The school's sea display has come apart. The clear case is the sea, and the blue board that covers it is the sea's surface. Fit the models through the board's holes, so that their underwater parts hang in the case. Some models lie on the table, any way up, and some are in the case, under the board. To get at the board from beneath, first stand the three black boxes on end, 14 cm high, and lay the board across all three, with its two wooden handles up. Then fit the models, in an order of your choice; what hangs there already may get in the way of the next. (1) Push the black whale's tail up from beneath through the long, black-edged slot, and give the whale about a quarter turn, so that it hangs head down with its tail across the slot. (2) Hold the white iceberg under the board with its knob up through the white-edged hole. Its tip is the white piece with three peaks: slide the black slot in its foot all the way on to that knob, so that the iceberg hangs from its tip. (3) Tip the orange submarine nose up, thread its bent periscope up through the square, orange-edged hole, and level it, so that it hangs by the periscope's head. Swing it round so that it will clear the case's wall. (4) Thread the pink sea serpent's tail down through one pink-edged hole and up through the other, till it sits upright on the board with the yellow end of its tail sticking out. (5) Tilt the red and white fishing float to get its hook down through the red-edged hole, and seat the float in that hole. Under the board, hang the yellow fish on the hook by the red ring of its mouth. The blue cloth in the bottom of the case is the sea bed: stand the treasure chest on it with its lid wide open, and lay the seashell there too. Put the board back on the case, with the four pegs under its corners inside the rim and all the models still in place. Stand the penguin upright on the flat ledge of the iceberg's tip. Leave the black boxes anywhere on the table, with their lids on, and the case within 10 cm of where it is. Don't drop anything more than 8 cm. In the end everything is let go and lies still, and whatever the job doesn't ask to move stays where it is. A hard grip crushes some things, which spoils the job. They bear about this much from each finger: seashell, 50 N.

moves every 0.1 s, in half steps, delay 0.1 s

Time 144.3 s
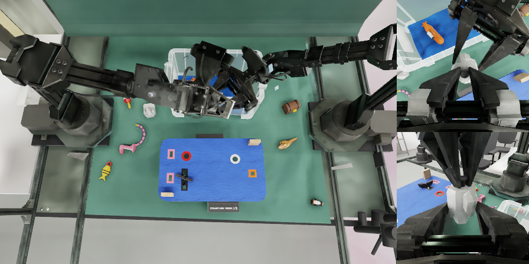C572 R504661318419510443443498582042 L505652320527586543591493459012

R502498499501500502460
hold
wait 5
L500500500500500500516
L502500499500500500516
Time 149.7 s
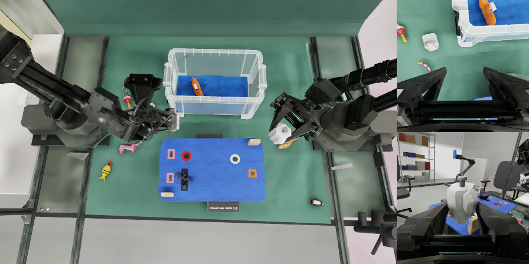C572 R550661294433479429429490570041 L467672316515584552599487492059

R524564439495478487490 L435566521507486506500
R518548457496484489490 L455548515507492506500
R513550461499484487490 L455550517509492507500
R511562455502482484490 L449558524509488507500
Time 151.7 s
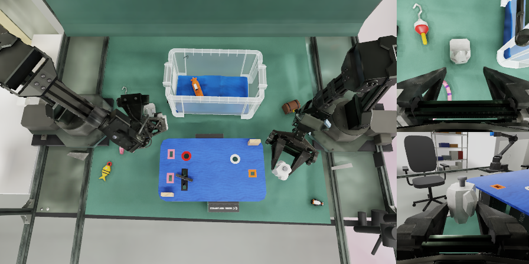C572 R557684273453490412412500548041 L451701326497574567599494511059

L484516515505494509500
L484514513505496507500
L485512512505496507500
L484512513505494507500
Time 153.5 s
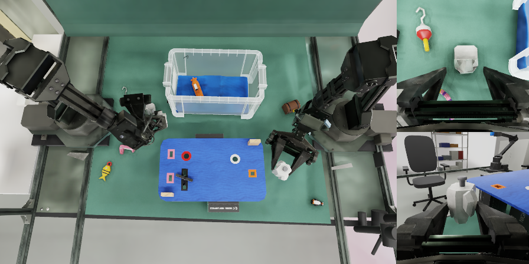C572 R557684273453490412412500548041 L448708331492571570599498513059

L497526525500500500500
L498518518
L499514515
L499512513
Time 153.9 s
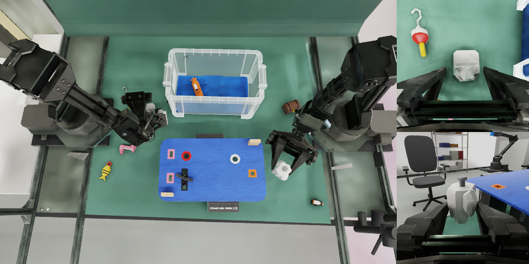C572 R557684273453490412412500548041 L448711335492571570599499513059

L499514513
L499514513
L499514513
L499512513
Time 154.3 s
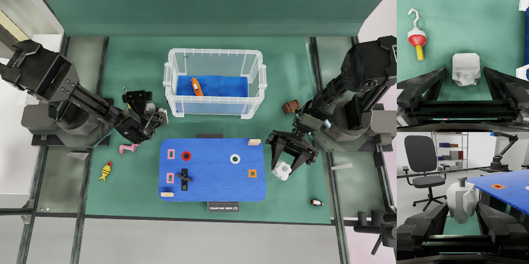C572 R557684273453490412412500548041 L448714337492571570599499513059

L497508510
L500504504
hold
hold
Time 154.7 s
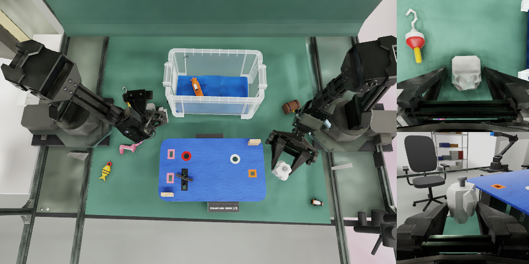C572 R557684273453490412412500548041 L448714338492571570599499513059

hold
L501500502502498499460
L499500503502498499460
L501500502500500500460
L500500500500500500460
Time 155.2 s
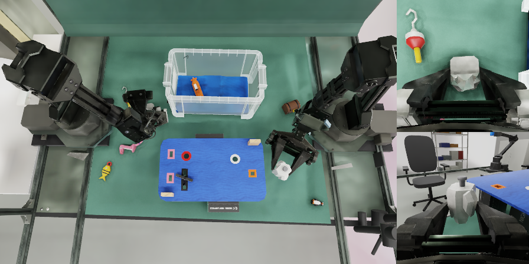C572 R557684273453490412412500548041 L448714338492571570599498513042

L500500500500500500460
L500500500500500500460
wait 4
R497524499 L502476499
R497546499 L502452499
R496564501 L513432489498504494490
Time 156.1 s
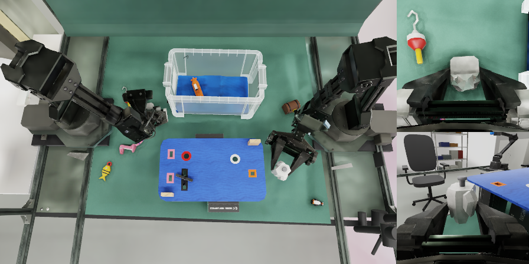C572 R557689273452491413412499548041 L447710338491570570599499513042

R500570500 L524422480494510490490
R502546499 L536420465490516485490
R502518499 L539422457488520481490
R502502499 L540426453488522479490
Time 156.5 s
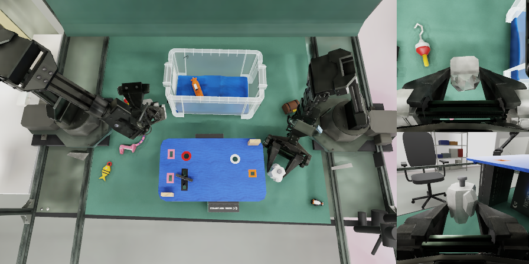C572 R557696273452491413412500548041 L450699335499574568600495507042

L541428450488522481490
R504498499 L544428449488524481490
L546426446489526483490
L554430445492528484490
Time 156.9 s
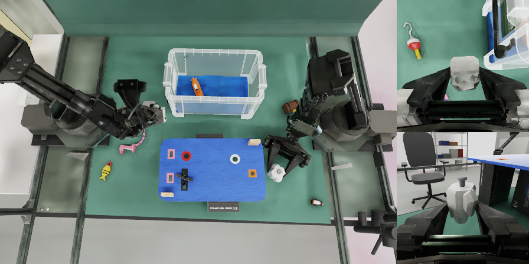C572 R557696273453491412412500548041 L456687327516577561599485493042

L561436442493528488490
L565440441494530490490
L549456455495520491490
L554460456497520493490
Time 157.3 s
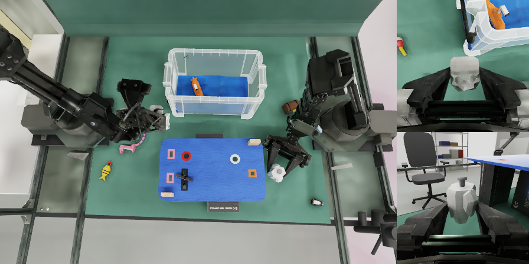C572 R557696273453490412412500548041 L463680321526578557596482481042

L564460449500524494490
L571458440500528496490
L555466453500522496490
L557468452500522496490
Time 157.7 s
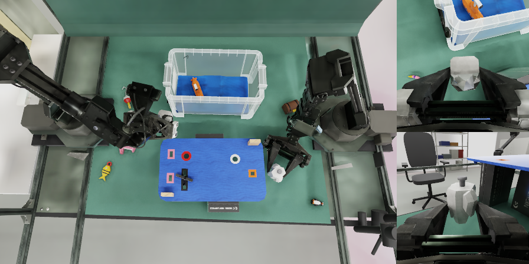C572 R557696273453490412412500548041 L472676314533578554593483469042

L567470446503524497490
L577468438505528496490
L558472452502520495490
L560476451502520495490
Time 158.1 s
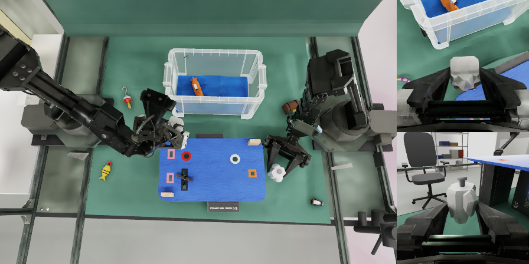C572 R557696273453490412412500547041 L481674307537577552590485458042

L569476445503524497490
L579474437506528498490
L558478450503520497490
L559480447504520494490
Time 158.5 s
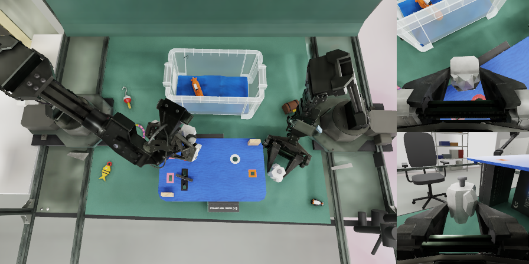C572 R557696273453490412412500547041 L490673301541576550585489448042

L568480442505524496490
L575480434507528495490
L557478448504520494490
L558478445504520494490
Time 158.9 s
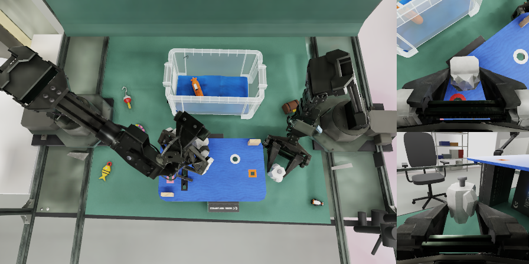C572 R557696273453490412412500547041 L500674294546574549578493438042

L559480443504522494490
L561480442504524494490
L554480447504522494490
L539476461502514493490
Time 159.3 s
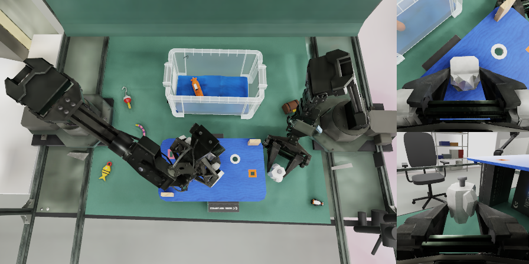C572 R557696273453490412412500547041 L509676287550573547571498429042

L531474462502512493490
L531474462501512491490
L529476463500512494490
L526474468499512492490
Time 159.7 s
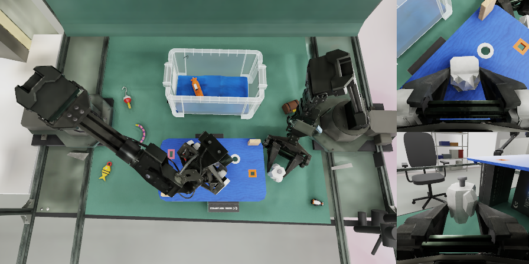C572 R557696273453490412412500548041 L512677284551572547568500426042

L524472469499510492490
L524472469499510492490
L522472468499510492490
L523472470499510492490
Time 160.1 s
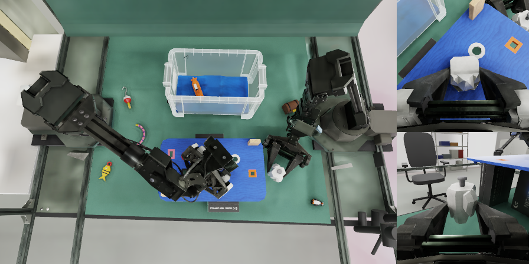C572 R557696273453490412412500548041 L515677282552572546565501424042

L520472473499510492490
L515468477497508493490
L511468479497506493490
L511468479496506491490
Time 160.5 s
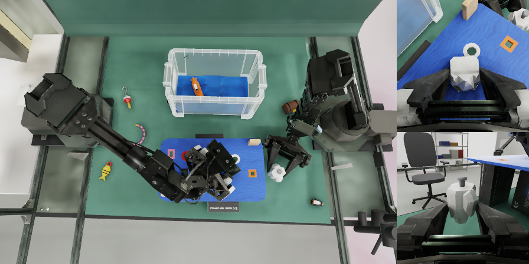C572 R557696273453490412412500548041 L516677281553571546564502423042

L509468479496504491490
L508468482497504493490
L507474484497504493490
L503480492
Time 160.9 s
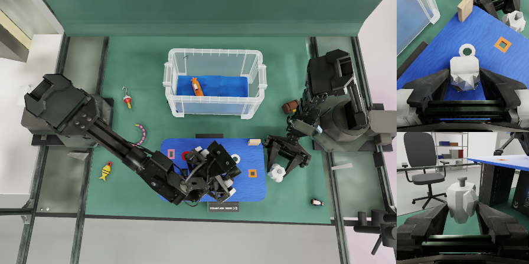C572 R557696273453490412412500548041 L517676279555571544563500422042

L503484497
L501486497
L502486499
L500490500
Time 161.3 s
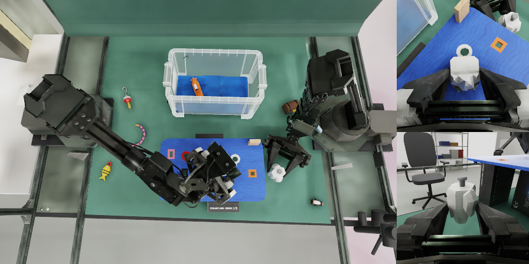C572 R557696273453490412412500548041 L517675278556570544562499422042

L498494501
hold
hold
L498504501
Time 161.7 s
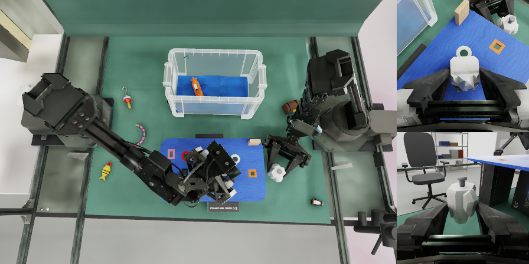C572 R557696273453490412412500548041 L517673278557570543562498422042

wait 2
R481500505502504499490
R461502509502508499490
R441498514501512502490
R432494518500514504490
R428492519500516504490
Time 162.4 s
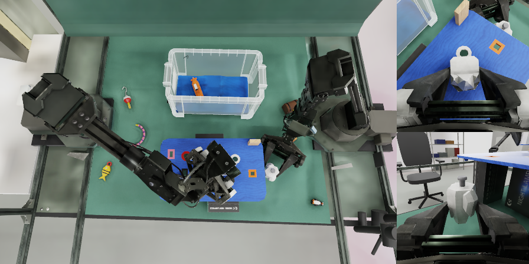C572 R548698275447492416415501553041 L517673278557570543562498422042

R424490521501516504490
R424488521501516504490
R424488521500518504490
R446488516500512504490
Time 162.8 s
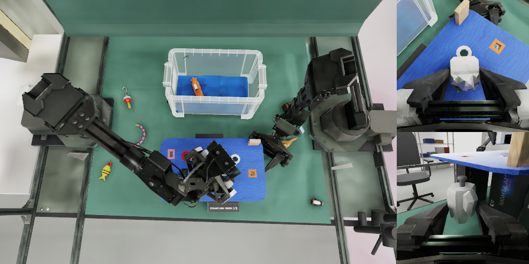C572 R538698277441492420420501560041 L517674278557570543562498422042

R454488514500510504490
R453488512500510504490
R450488515500510504490
R461488511500508504490
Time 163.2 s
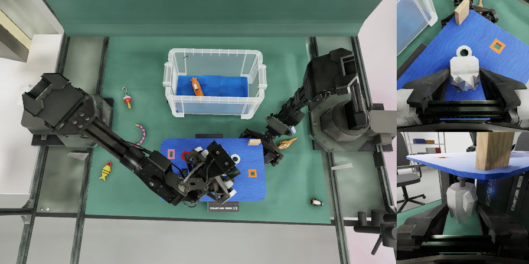C572 R531698279437492423423500564041 L517674278557570544562498422042

R469488508499506503490
R471490509499506503490
R471488509499506503490
R473488508500506504490
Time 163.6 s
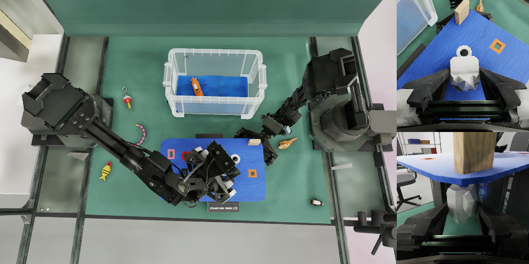C572 R527698280434492425425501566041 L517674278557570544562498422042

R473488508500506504490
R473488508500506504490
R474488506
R481490505
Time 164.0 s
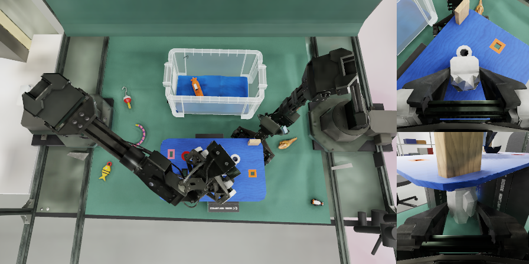C572 R524697281432492427426500568041 L517674278557570544562498422042

R486490503
R490490502
R491490504
R491490504
R491490504
R494490500
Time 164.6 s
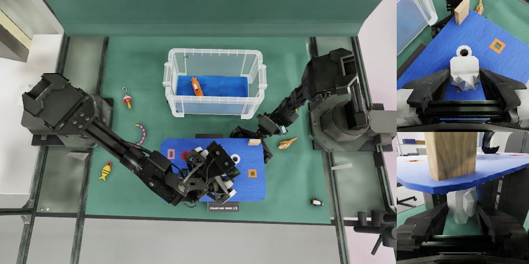C572 R523697281432491427427500568041 L517674278557570543562498422042

R494492502
R498494501
R498494501
R498496501
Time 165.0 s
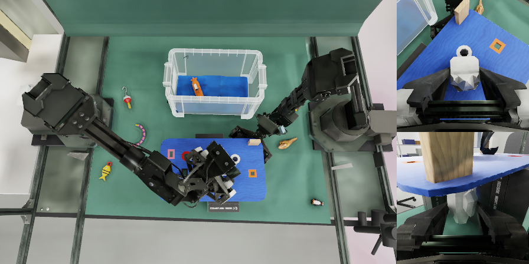C572 R522697281432491427427500568041 L517674278557570543562498422042

hold
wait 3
R500498500
hold
R500492500
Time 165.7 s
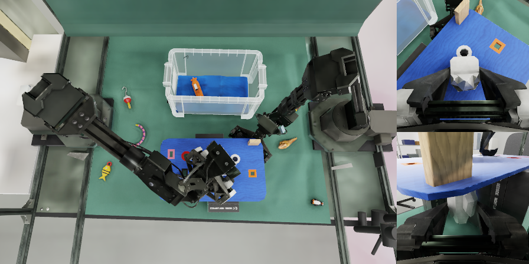C572 R522696281432491427427499568041 L517674278557570543562498422042

R502488499
R502486499
R502486499
R504486500
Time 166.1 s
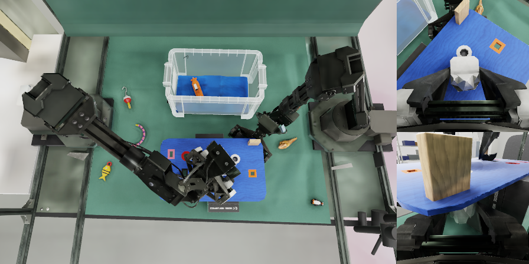C572 R522693281432490427427498568041 L517674278557570543562498422042

R506484500
R506482500
R506482500
R504490500
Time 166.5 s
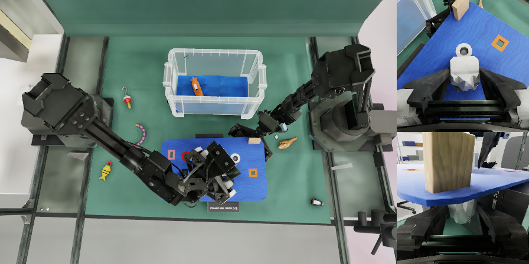C572 R522689281432490427427498568041 L517674278557570543562498422042

R504496500
R506502500
R506504500
R504506500
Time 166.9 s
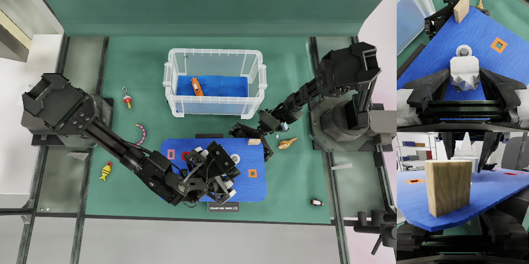C572 R522689281432490427427498568041 L517674278557570543562498422042

R504504500
R504504500
R503504501
hold
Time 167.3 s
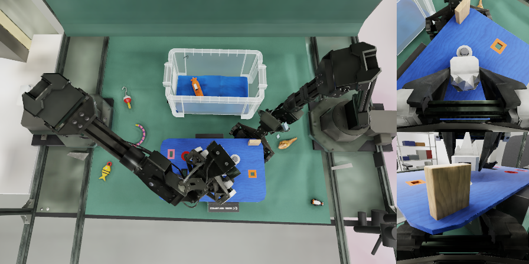C572 R522689281432491427427499568041 L517674278557570543562498422042

hold
hold
hold
hold
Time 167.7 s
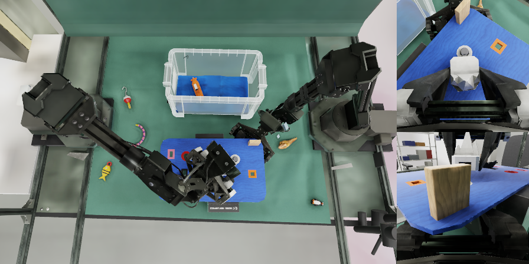C572 R522689281432491427427499568041 L517674278557570543562498422042

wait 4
L501504502
L503512503
L504514505501502497490
L504516505
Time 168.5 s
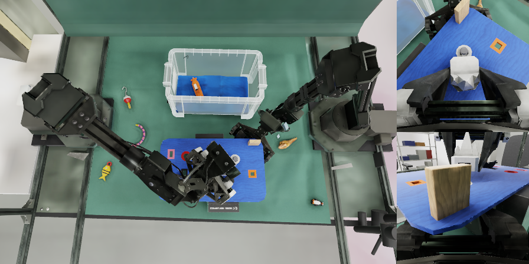C572 R522689281432491427427499568041 L517675278558570543561498421042

L504516505
L502516506
L502514506
L502510506
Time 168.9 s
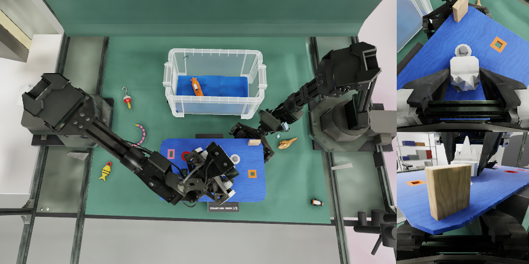C572 R522689281432491427427499568041 L517676278559569542561497421042

L502508506
L502508506
L502508506
L502508506
L502506506
L501506504
L501506502
L501504502
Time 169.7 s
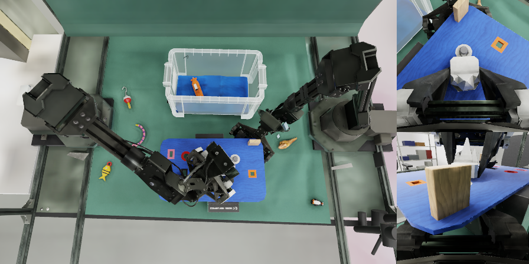C572 R522689281432491427427499568041 L517677278558569543561498421042

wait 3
L503500503
L507500506
L504502505
L503500503
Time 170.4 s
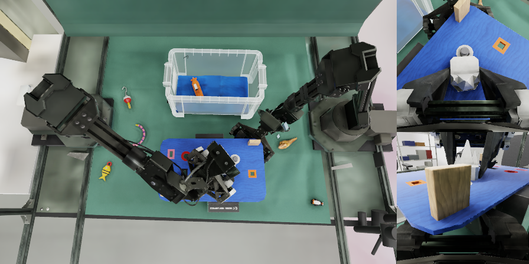C572 R522689281432491427427499568041 L518677279558569543561498421042

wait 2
L506498504
L509498507
L512498508
L515498511
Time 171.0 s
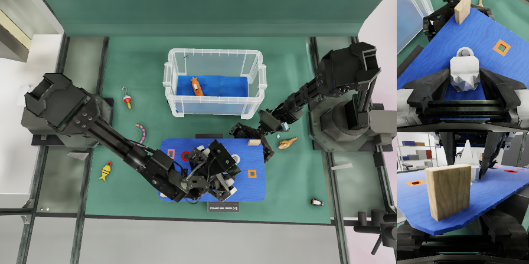C572 R522689281432491427427499568041 L519677280558569543561498421042

L518498512
L519496516
L515496511
L510498509
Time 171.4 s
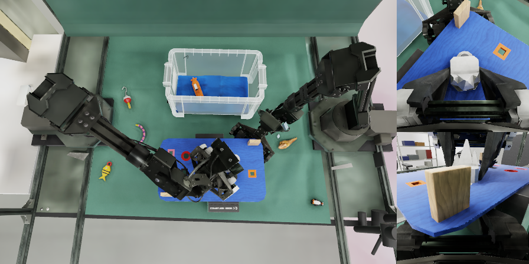C572 R522689281432491427427499568041 L520678281558569543561498421042

L507496506
L506496504
L506496504
L507496506
L504496505
L503496501
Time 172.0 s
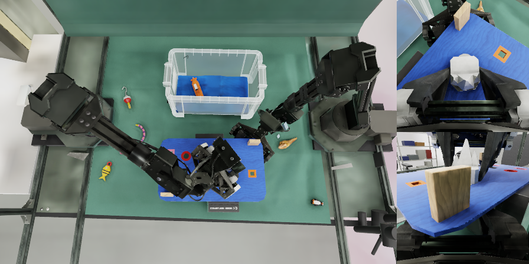C572 R522689282432491427427499568041 L521678282558569543561498421042

L503496503
hold
L502496499
hold
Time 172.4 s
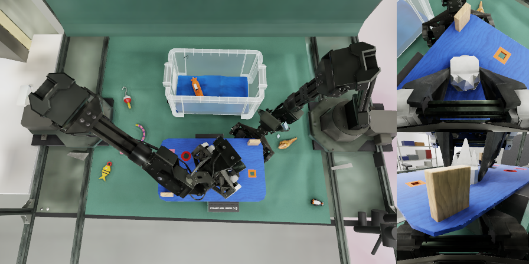C572 R522689282432491427427499569041 L521677282558569543561498421042

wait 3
L506500504501498497490
L509498507
L512500508
L513498510
L513500512
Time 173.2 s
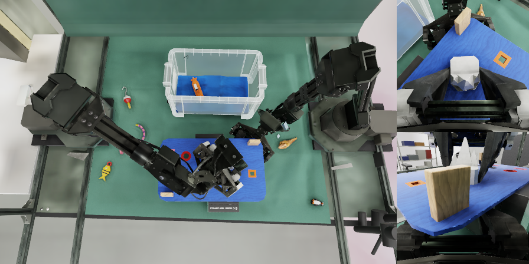C572 R522689282432491427427499569041 L523677284558568544562498421042

L515498511
L510500509
L506498504
L504500505
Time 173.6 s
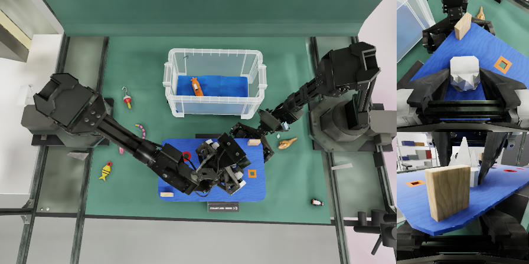C572 R522689282432491427427499568041 L524677284558568544562498421042

L504500505
L504500505
L504500505
L504500505
L502502506
L502500506
L502498506
L501500504
L502500506
L502500506
L502500506
L502500506
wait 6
R500498500500502500514 L501500502500500500514
R500500500500500500512 L500500500500500500512
R502500499500500500510 L499500498500500500510
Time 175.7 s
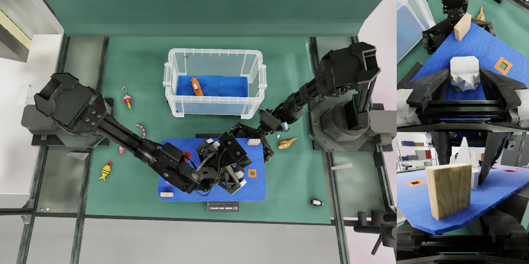C572 R522689282431490428428499569051 L526677288558568545563497422052

R502502499 L492502479
L489504466499508503500
L490504468499506503500
L491502476
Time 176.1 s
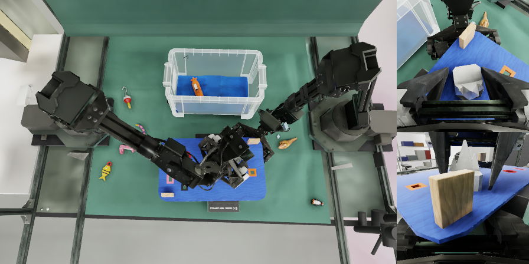C572 R522689282432490428427499569052 L525677287558568544562498422052

L495502487
R517504517 L499502496
R532502533
R554504539
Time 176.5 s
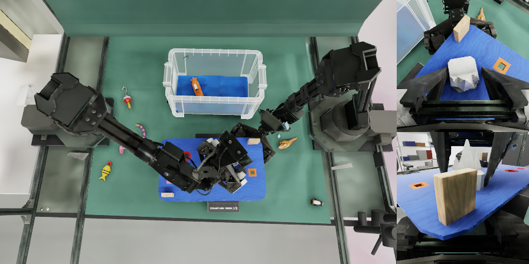C572 R525689283433491427427499568052 L525677285558569544562498421052

R565502535
R577502515 L487484490
R581502505 L475468480
R583504498 L460446475498502501500
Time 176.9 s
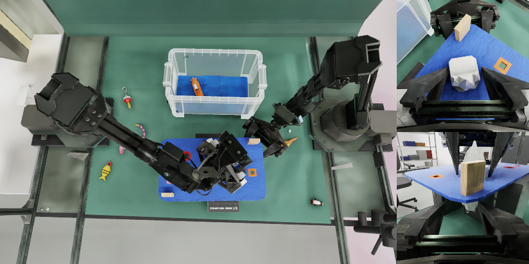C572 R537689287432490427427498568052 L523677285556569545563499422052

R584504500501500497500 L451424472497506497500
R569512490505496492500 L444416483493508498500
R555522481510494487500 L441422497492508501500
R544524476512492487500 L442432505493508503500
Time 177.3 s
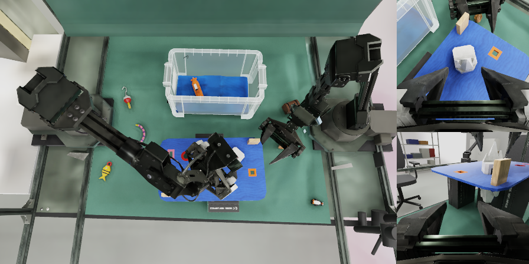C572 R549690285433495426426498567052 L514663281559571539559496419052

R532530473516490485500 L440434510493508505500
R523534472519488484500 L438438511493510505500
R516538470521488483500 L433440509493512505500
R512528480514492486500 L453462507494508502500
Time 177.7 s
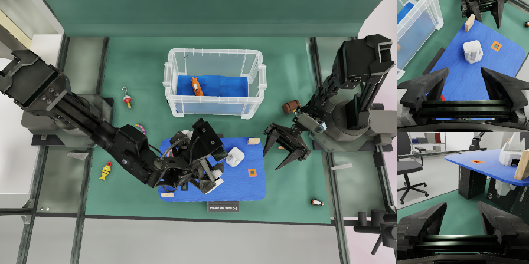C572 R553695281438507422421496562052 L506653282559573534555495416052

R509526484514494486500 L451468512495508504500
R504530483519494484500 L442468522497510508500
R505536481523492482500 L434458528497512508500
R503526486515494488500 L454474520498508505500
